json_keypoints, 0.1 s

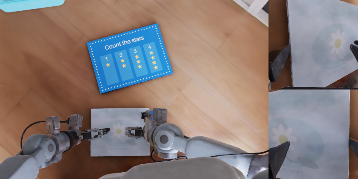R 215 22 41, 17 28 -94, -11 -95 -30, 95. L 234 166 55, 19 -60 -78, -9 -80 59, 93. Camera 122 48 1438, 18 -2 -98, -11 -99 0
{"right": {"points": [194.4, -12.0, 154.4, 221.7, 76.1, 58.6, 208.6, -32.3, 23.7]}, "left": {"points": [210.6, 238.3, 147.7, 228.3, 121.1, 88.1, 238.8, 211.5, 20.9]}}

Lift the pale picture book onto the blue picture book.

{"right": {"points": [211.5, -10.2, 158.3, 237.5, 79.5, 64.5, 226.5, -25.5, 27.7]}, "left": {"points": [221.6, 226.3, 150.3, 241.4, 108.7, 93.2, 250.1, 195.8, 24.9]}}
